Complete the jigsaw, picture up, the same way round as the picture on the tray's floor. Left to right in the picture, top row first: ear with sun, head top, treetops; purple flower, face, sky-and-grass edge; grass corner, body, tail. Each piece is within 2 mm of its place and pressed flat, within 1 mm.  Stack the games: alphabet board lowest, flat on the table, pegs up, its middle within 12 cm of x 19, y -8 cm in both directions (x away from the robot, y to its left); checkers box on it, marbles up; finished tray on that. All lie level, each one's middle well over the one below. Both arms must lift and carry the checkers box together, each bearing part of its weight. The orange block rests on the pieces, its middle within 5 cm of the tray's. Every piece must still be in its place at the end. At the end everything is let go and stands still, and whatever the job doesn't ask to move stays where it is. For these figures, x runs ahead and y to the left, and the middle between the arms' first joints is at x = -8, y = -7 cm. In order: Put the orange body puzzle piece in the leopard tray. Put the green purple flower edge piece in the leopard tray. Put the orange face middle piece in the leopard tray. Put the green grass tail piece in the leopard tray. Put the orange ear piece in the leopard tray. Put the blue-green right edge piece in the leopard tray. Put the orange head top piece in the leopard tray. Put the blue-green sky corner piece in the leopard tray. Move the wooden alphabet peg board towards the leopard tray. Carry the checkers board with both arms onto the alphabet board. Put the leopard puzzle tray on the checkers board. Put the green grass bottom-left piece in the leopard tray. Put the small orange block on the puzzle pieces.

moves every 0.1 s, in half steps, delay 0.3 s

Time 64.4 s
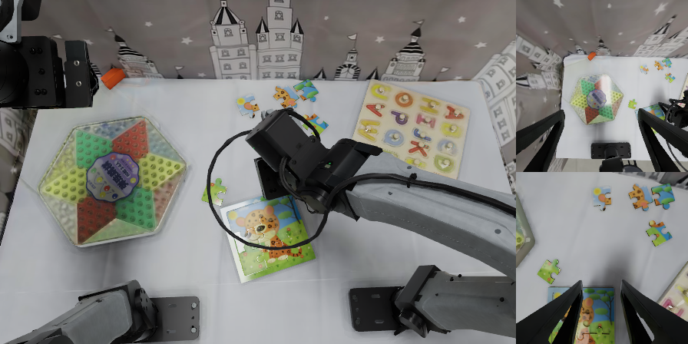C570 R508655311481588543595505532052 L438595313498588547600500505098

R463496592506494505500
R463498592506494505500
R466500591505494504500
R467500590505494504500
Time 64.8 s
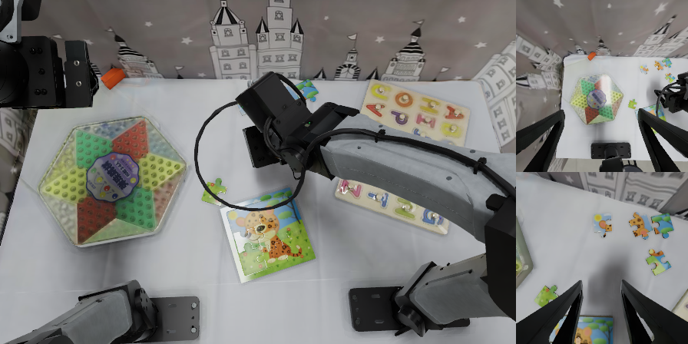C570 R504655325481587545594503533052 L438595313498588547600500505098

R471514585505494504500
R477526572503496502500
R481536560
R484526543500496503500
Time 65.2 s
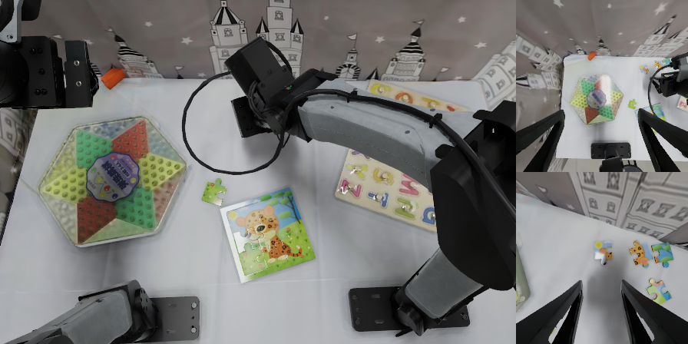C570 R499654339481586548594501535052 L438595313498588547600500505098

R488524531504496505500
R490524525503498507500
R492530521503498507500
R494536518
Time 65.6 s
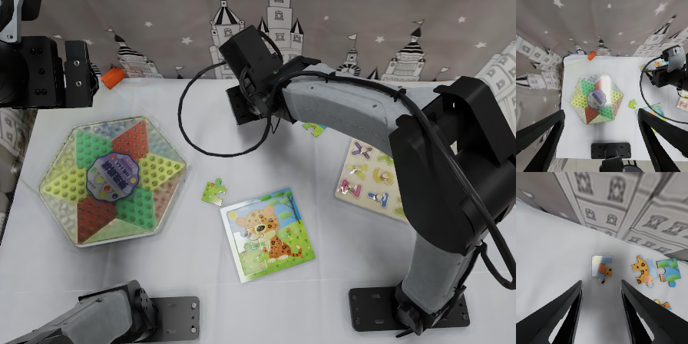C570 R497659346483586548593499536052 L438595313498588547600500505098

R496532516501500506500
R498530513500500507500
R500530510500500507500
R503534507
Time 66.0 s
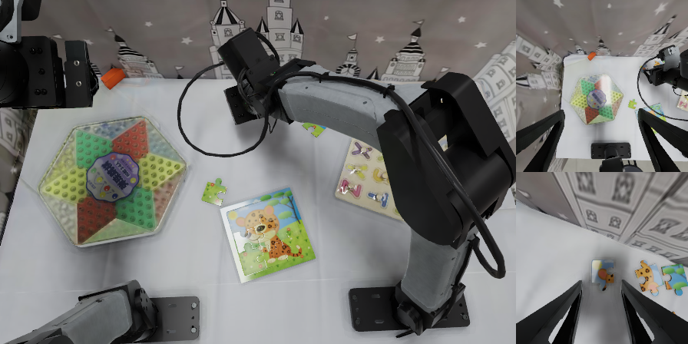C570 R496662348482585549593499537052 L438595313498588547600500505098

R505538504
R503534502
R503528502
R503522502
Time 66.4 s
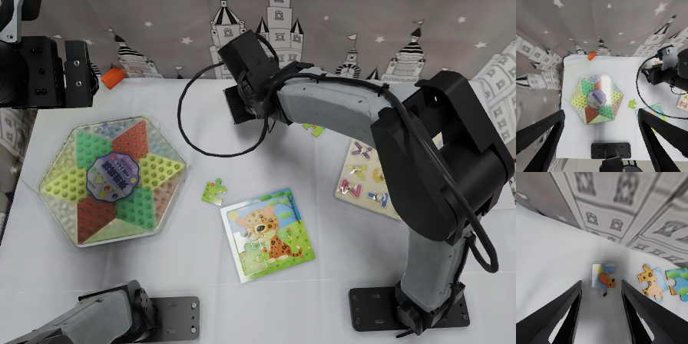C570 R495663349481585550593499537052 L438595313498588547600500505098

R503522502
R504522501
R504520501
R503512500
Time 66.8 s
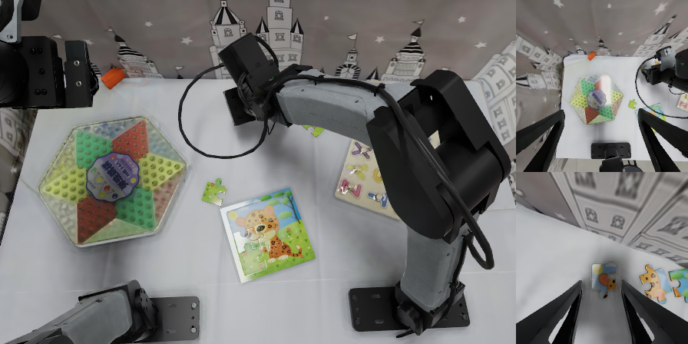C570 R495665350480584550593500537052 L438595313498588547600500505098

hold
hold
hold
hold
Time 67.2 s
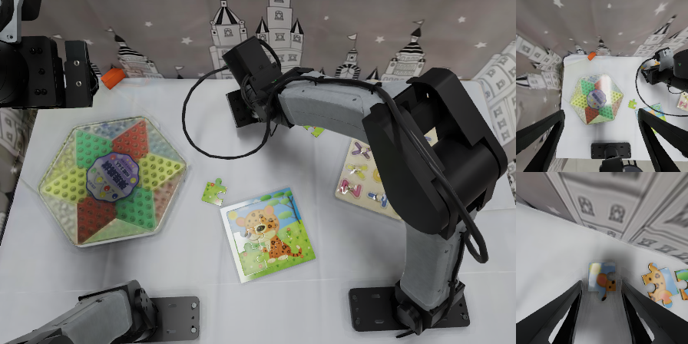C570 R496667350479585548593501537052 L438595313498588547600500505098

hold
R504506498498502499500
R507512497
R506512499
R506514499497502498500
R503512500
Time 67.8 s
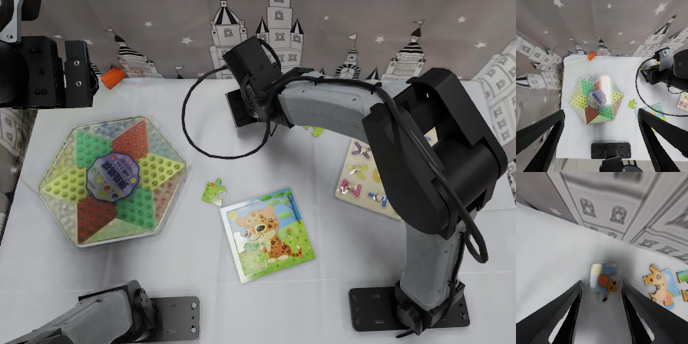C570 R495667350479585549593502537052 L438595313498588547600500505098

R503512500
R502510501497502498500
R502508501
R502506501
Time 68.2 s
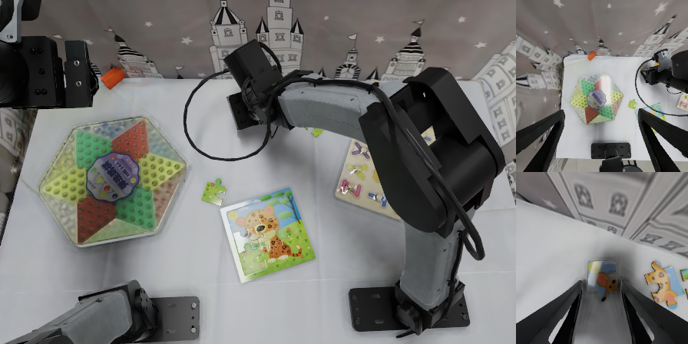C570 R496669349480586547593501537052 L438595313498588547600500505098

hold
hold
hold
hold
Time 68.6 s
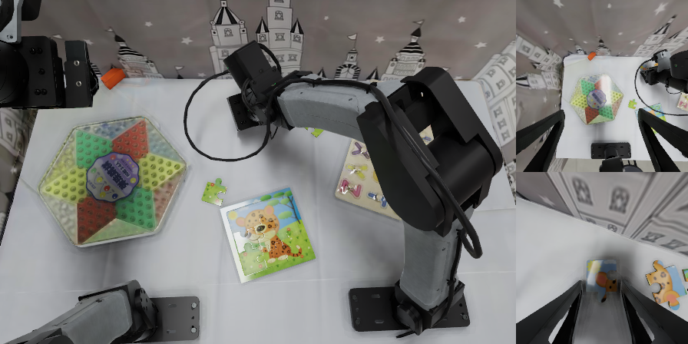C570 R496670349480586547593501537052 L438595313498588547600500505098

hold
R502504497
R502504497
R502504497
R502504497
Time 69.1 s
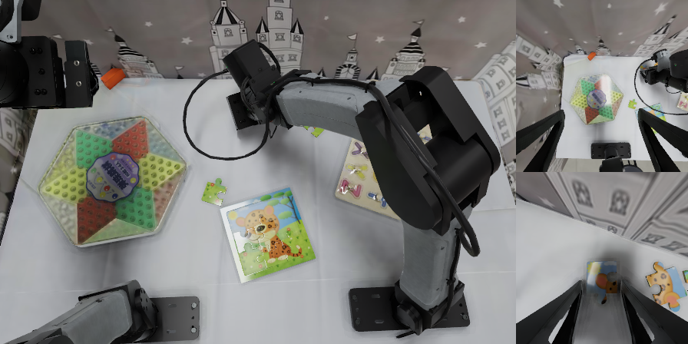C570 R496670349480586547593501537052 L438595313498588547600500505098

R502504497
R502504497
R502504497
R502502497
R502504497
R502502497
R502502497
R502502497
R502502497
R502502497
R502502497
R502502497
R502502497
R502502497
R502502497500500500483
R502502497500500500483
R500502497499498502491
R497502498
R495502496
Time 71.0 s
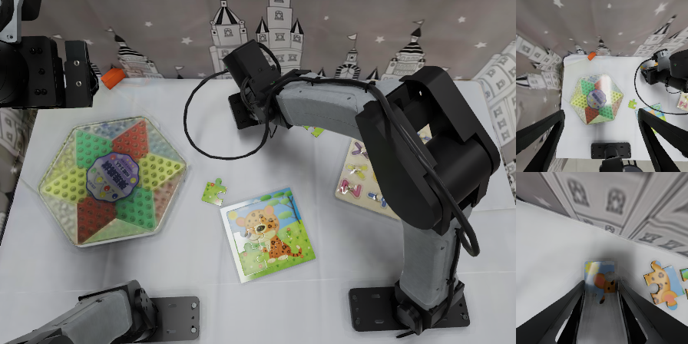C570 R497670350482586548593500536042 L438595313498588547600500505098

R497502498
R493482503504498505500
R491462506507498507500
R493448503509498509500
R494432501512498511500
R494414495512498511500
R486394499515498511500
R478390482516500512500
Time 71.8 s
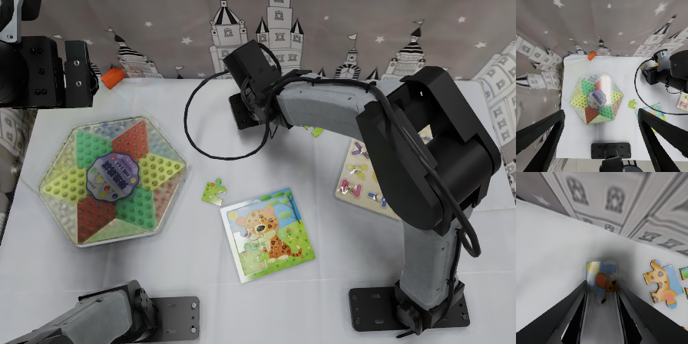C570 R497670349482587547593500536039 L438595313498588547600500505098

R475396460516502512500
R475412460515502511500
R479432448513502509500
R484446447514506508500
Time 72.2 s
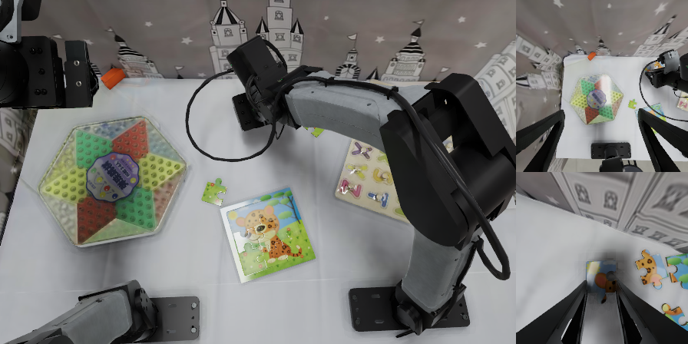C570 R498664344481587545593502536039 L438595313498588547600500505098

R488452435514508508500
R482448430516508509500
R481444434516508512500
R481446437516510512500
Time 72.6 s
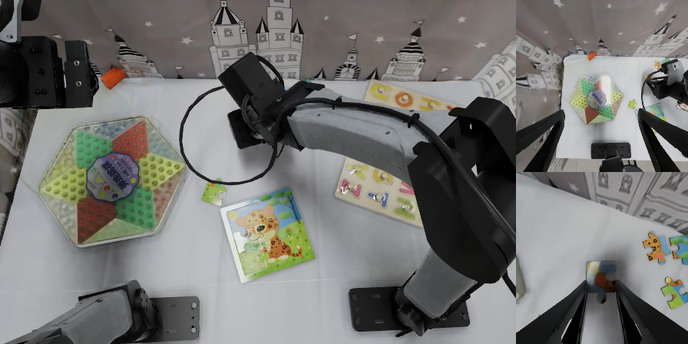C570 R497661332481588543593502537039 L438595313498588547600500505098

R485448467516510512500
R484452464516510512500
R484454457515510513500
R484454437513510512500
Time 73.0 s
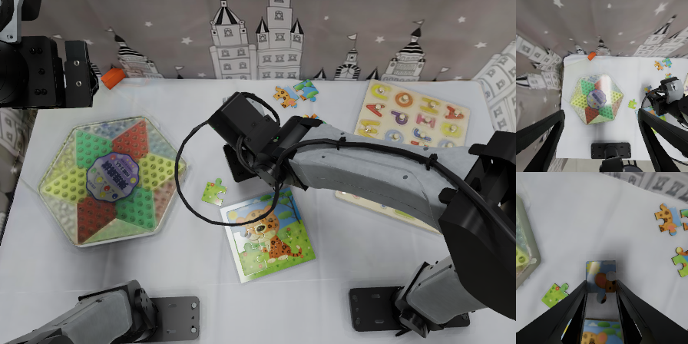C570 R496660317481589543593501538039 L438595313498588547600500505098

R480452459515508513500
R483452463515510513500
R487458456513512512500
R488460437513512512500
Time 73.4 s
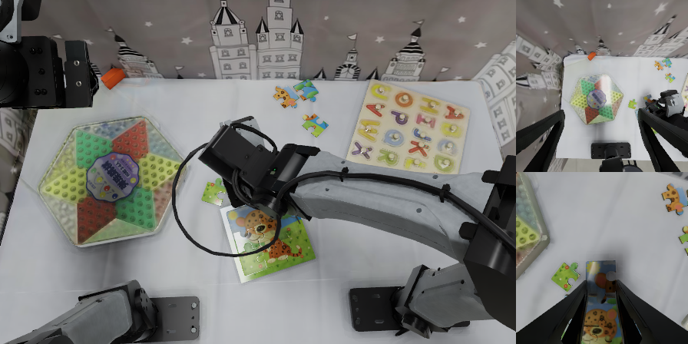C570 R495659306482589543593501537039 L438595313498588547600500505098

R484460457512510514500
R485470462512512514500
R487480466512512514500
R486486461512510514500
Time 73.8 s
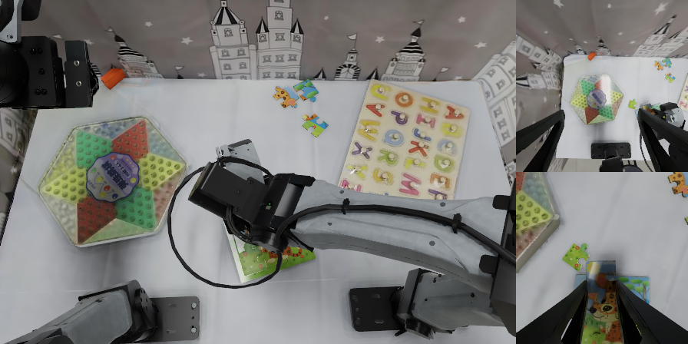C570 R494659295483589543593500537039 L438595313498588547600500505098

R483480473512508514500
R480482498513508517500
R481490513514508515500
R481498513514506515500
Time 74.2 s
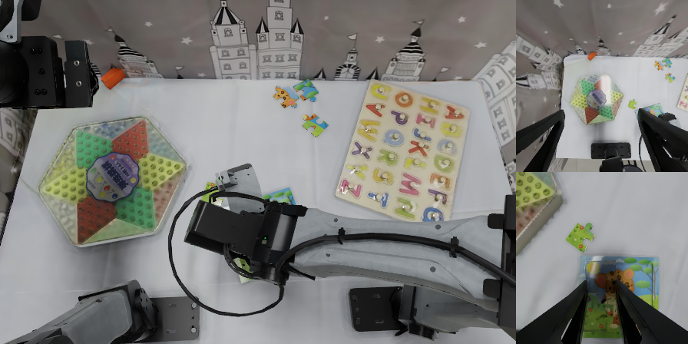C570 R495661286485589543594500535039 L438595313498588547600500505098

R475498514514504515500
R471494513514504515500
R469486515513502517500
R469484515513502517500
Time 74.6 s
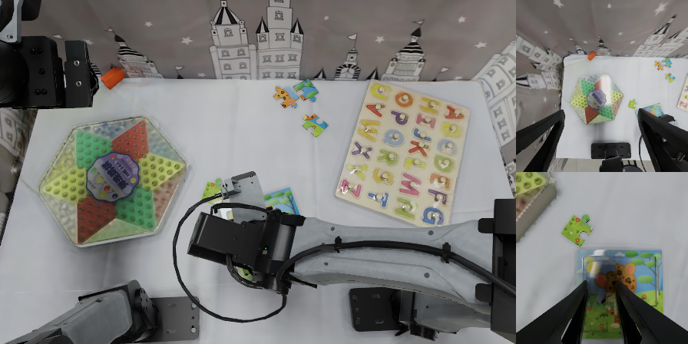C570 R496664285486589543595500532039 L438595313498588547600500505098

R472486515512502514500
R472490515512502514500
R472492515512502514500
R473486513512502514500
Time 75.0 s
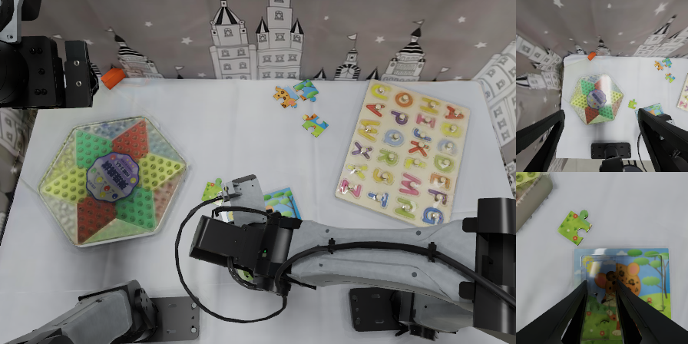C570 R496667285485589544595500532039 L438595313498588547600500505098

R472480515512502514500
R471474513512502514500
R473476513512502514500
R473476513512502514500
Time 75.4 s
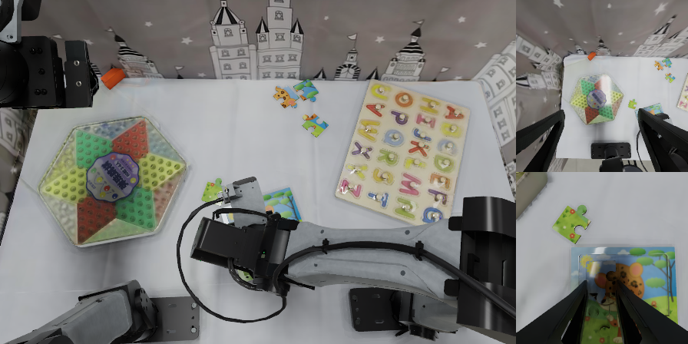C570 R496669285485589544595500532039 L438595313498588547600500505098

R473476513513502512500
R479478512510502510500
R483480510507500507500
R487484508505500506500
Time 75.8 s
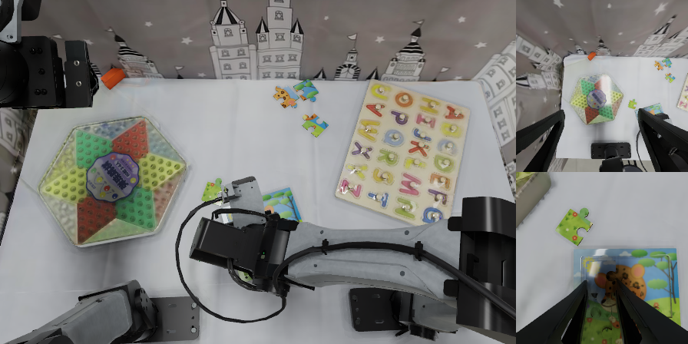C570 R495669285484588545595502531039 L438595313498588547600500505098

R489486505504500505500
R490488503
R492490501
R493490500
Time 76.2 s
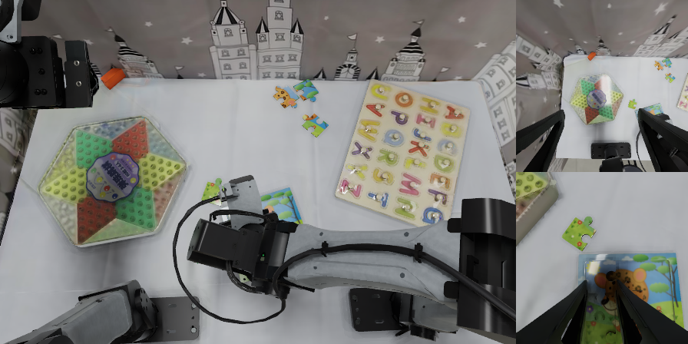C570 R494668286482586548595502531039 L438595313498588547600500505098

R496492499
R498496499
hold
hold
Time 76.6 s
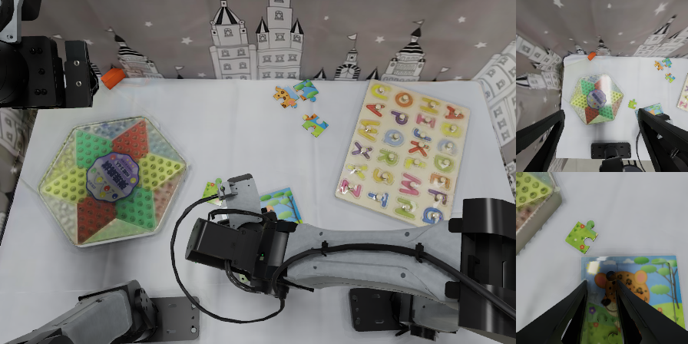C570 R493667287481585549595503531039 L438595313498588547600500505098

hold
R502508497
R504512495498500496500
R506518495497502493500
R506524495497502493500
R508524496497502493500
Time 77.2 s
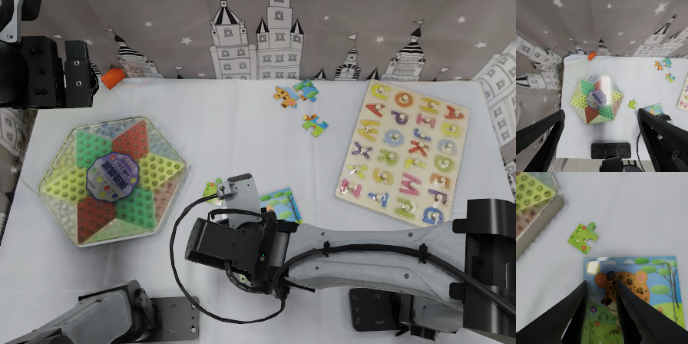C570 R492666287480585549595504531039 L438595313498588547600500505098

R510522497497502493500
R508518499497502493500
R508518499497502493500
R508518499497502493500
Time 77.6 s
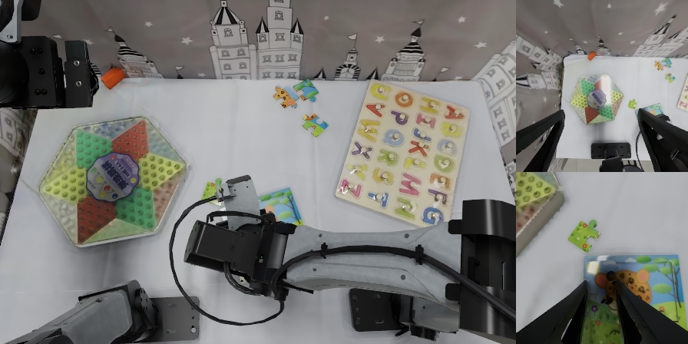C570 R492667286481585549595504531039 L438595313498588547600500505098

R508518499497502493500
R507516500
R504508501
R503504500
hold
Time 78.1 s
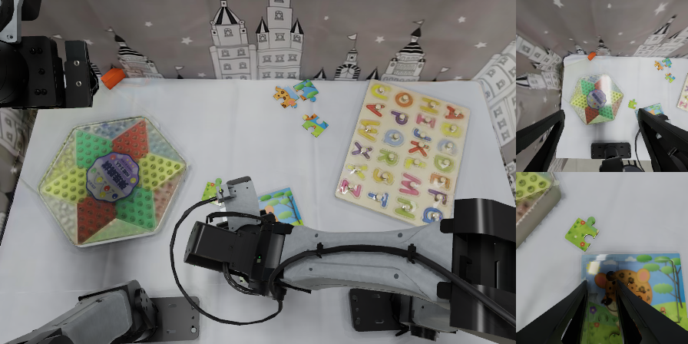C570 R493668286482586549595502531039 L438595313498588547600500505098

hold
R502502501
R502502504
R502502504
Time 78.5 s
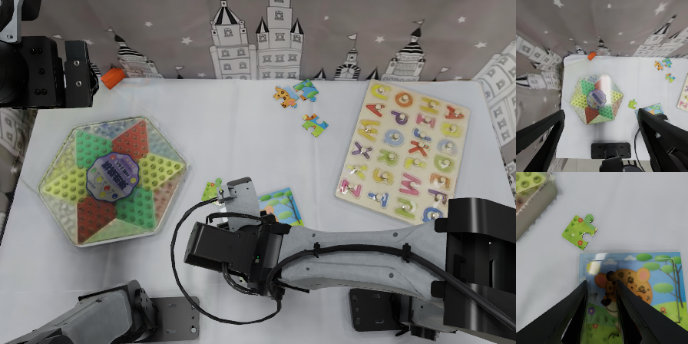C570 R493669286483586548595501531039 L438595313498588547600500505098

hold
hold
hold
R500500500500500500514
R500500500500500500514
R500500500500500500509
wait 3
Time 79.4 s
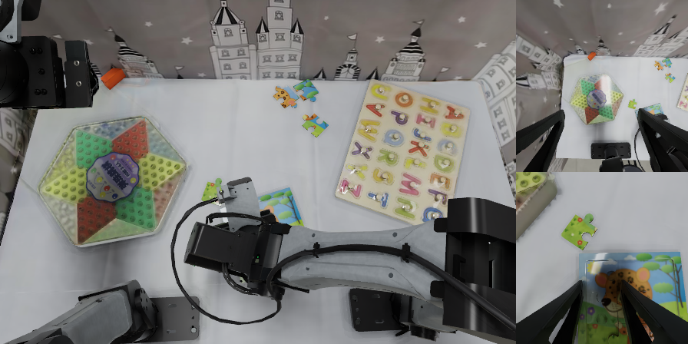C570 R493669286483586548595501531052 L438595313498588547600500505098

R504500501
R508500503
R506500502
R507500500
R506500499
R506500499
R506500499
R506500499
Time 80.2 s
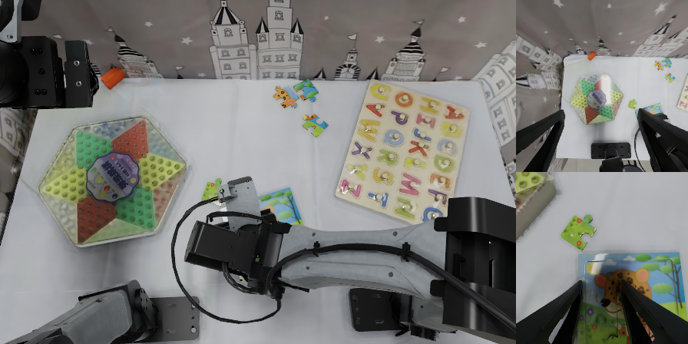C570 R493669286484586548595501530052 L438595313498588547600500505098

R506500499
R506500499
hold
R503500500
R503498500
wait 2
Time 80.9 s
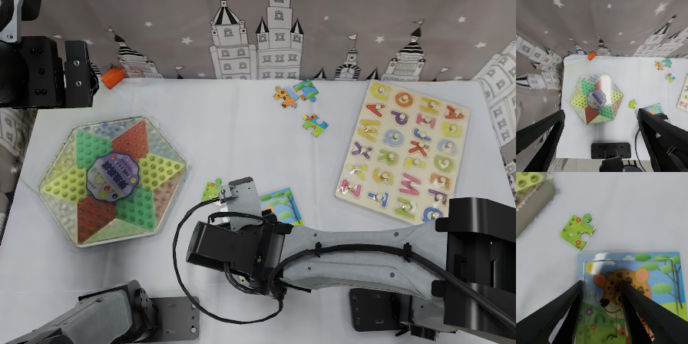C570 R494669286483586548595501531052 L438595313498588547600500505098

hold
hold
hold
hold
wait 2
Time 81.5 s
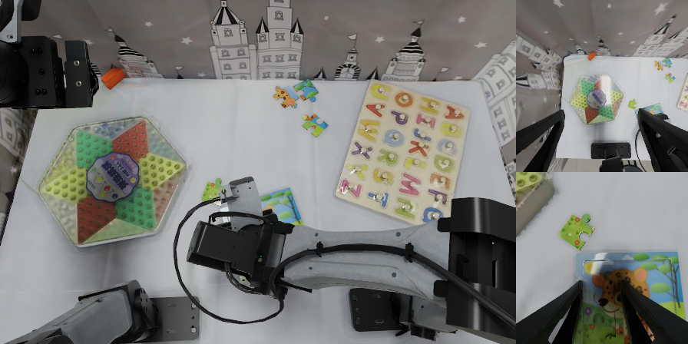C570 R494669286484586548595501531052 L438595313498588547600500505098

R500500500500500500491
R501500498500500500491
R500500500500500500495
R500502500
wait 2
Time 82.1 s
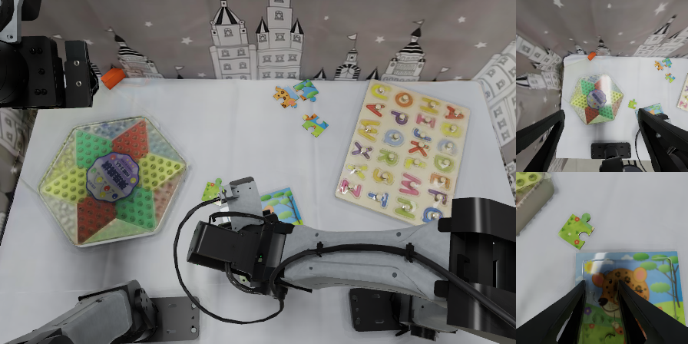C570 R494669286484586548595501531044 L438595313498588547600500505098

R497490500500500503500
R493478503501500508500
R497456500503500517500
R500440500506500522500
R510436507506498516509
R512440514503496507509
R530460537501490498505
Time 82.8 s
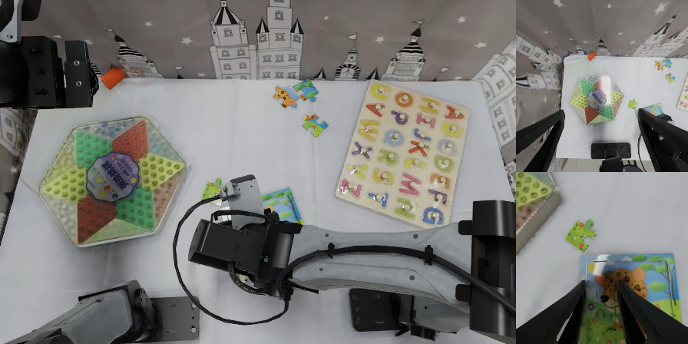C570 R494665286479585549595506531044 L438595313498588547600500505098

R541474552500484493500
R534482549500482493500
R536496546501476491500
R535504547500470490500
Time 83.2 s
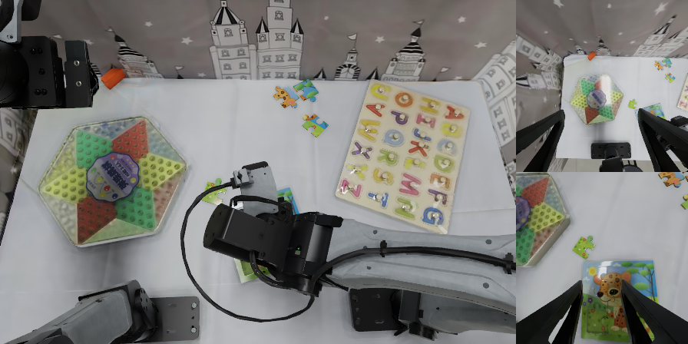C570 R497656290474582550594511531052 L438595313498588547600500505098

R543504560501470491500
R518498543502474497500
R512494541504470498500
R515494548504468501500
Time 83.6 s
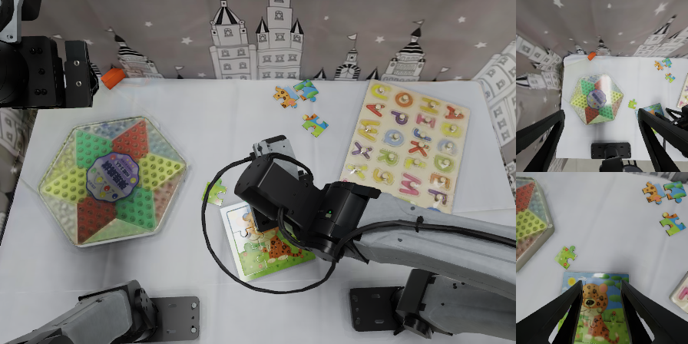C570 R506655300475584548593507536052 L438595313498588547600500505098

R529494565506468499500
R515494548504474501500
R510494544504468501500
R511494553504468501500
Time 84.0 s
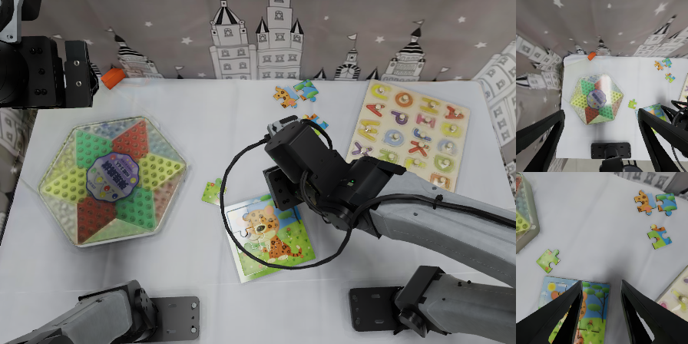C570 R513655308474585545590504544052 L438595313498588547600500505098

R525492572506468499500
R508488560509474501500
R503484561510470503500
R510486564509468501500
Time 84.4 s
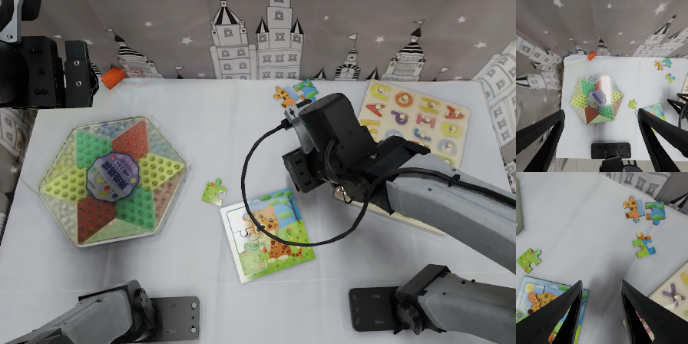C570 R521656315472586542586503551052 L438595313498588547600500505098

R523486581509468501500
R512488563508474503500
R509502553506472502500
R508516547504472501500
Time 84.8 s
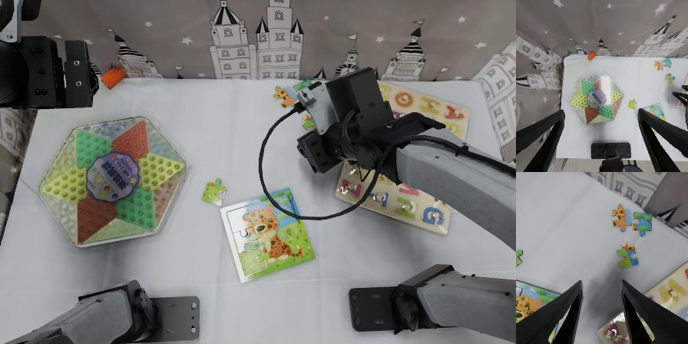C570 R527656325470586541581500559052 L438595313498588547600500505098

R510522554504474501500
R504512545506480502500
R491510536508482506500
R486512529508484506500
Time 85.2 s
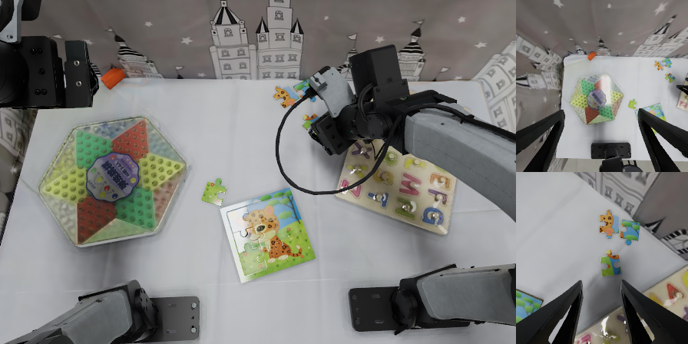C570 R532658332468586539575499566052 L438595313498588547600500505098

R487520528507488507500
R488522526505492506500
R488518523505492506500
R488514516504494505500
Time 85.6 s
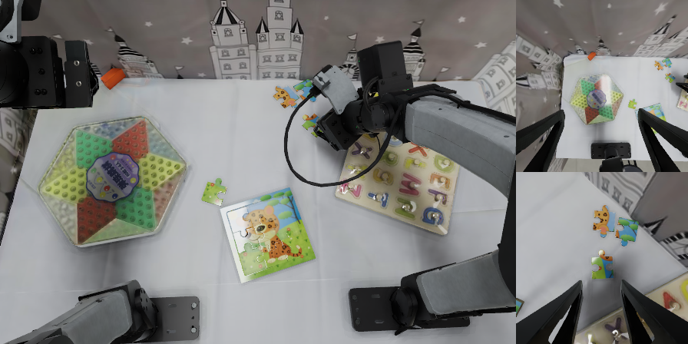C570 R534661335466587537571498570052 L438595313498588547600500505098

R489516512503494507500
R489518509503496507500
R490524507501496506500
R489528505499496504500
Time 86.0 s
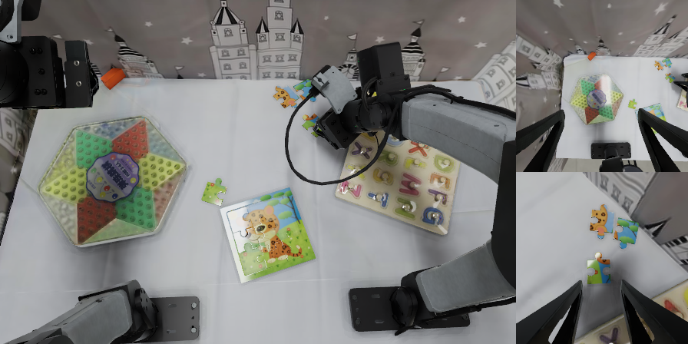C570 R534663338466586538570497571052 L438595313498588547600500505098

R489522505499496504500
R489516505499496504500
R489512505501496506500
R489510505499496504500
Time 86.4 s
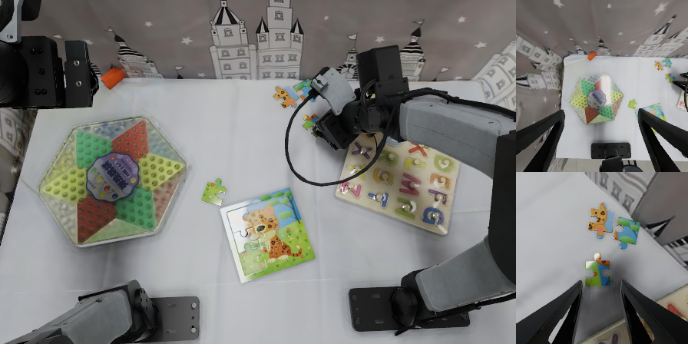C570 R534665338465586538570496572052 L438595313498588547600500505098

R489512502499498504500
R489512502498498506500
R492508501
R493504500
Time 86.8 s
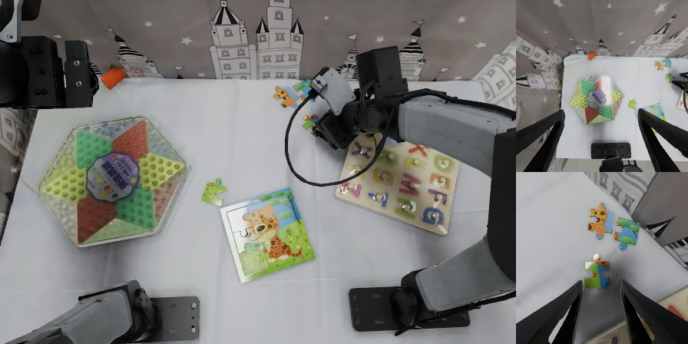C570 R534666338465585539570496572052 L438595313498588547600500505098

R496500499
hold
hold
hold
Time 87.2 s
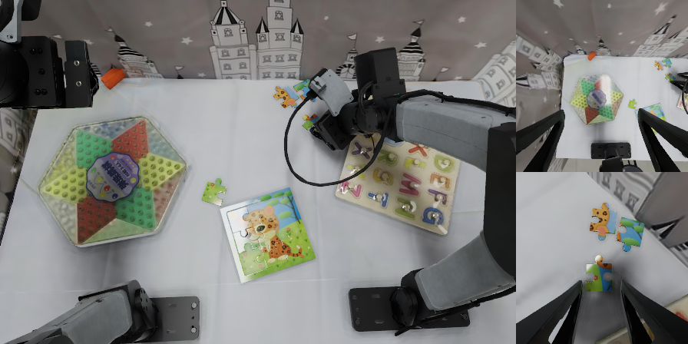C570 R533667339463585538569498573052 L438595313498588547600500505098

hold
R501508498
R502514497496502499500
R502512497
R501512498
R501510498496502499500
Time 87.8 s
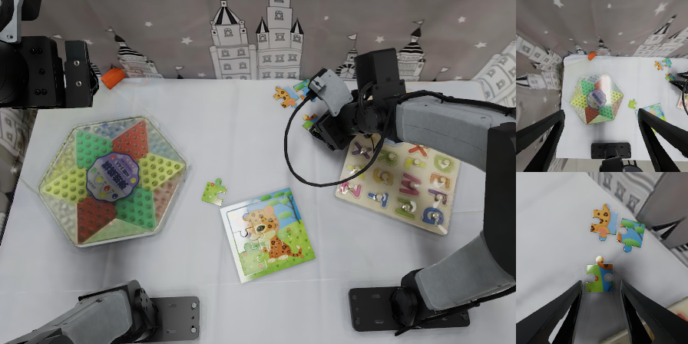C570 R533667338462585538569498573052 L438595313498588547600500505098

R501512498
R502512497494502498500
R501506498
hold
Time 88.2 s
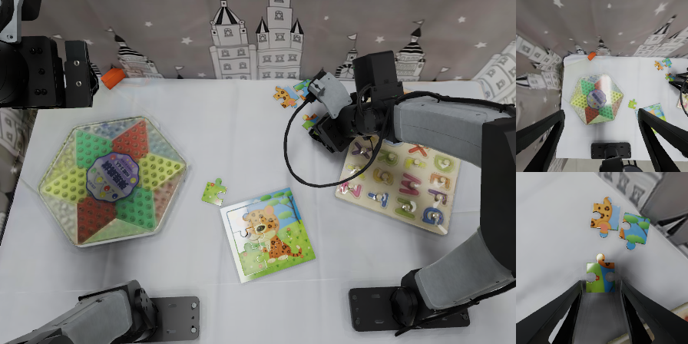C570 R533669338463585536569499573052 L438595313498588547600500505098

hold
hold
hold
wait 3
R502504497
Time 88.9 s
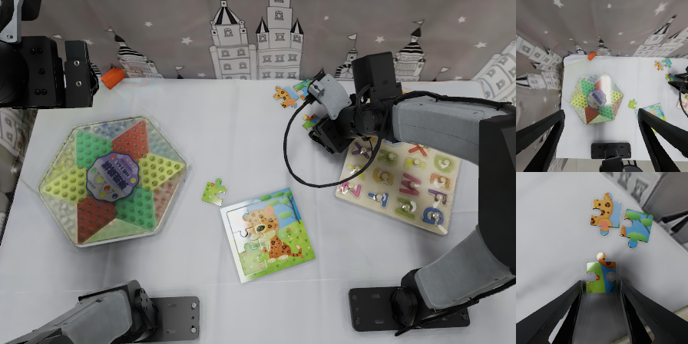C570 R533670338463586536569500572052 L438595313498588547600500505098

R502504497
R502504497
R502504497498500499482
R502504497498500499482
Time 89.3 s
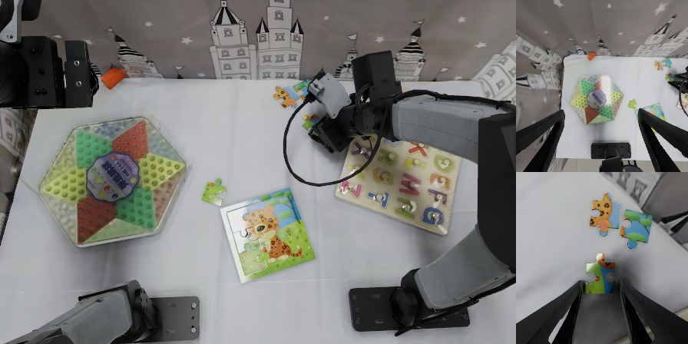C570 R533670338463586535569500572052 L438595313498588547600500505098

R501502496498500499490
R501502496
R501502496
R501502496
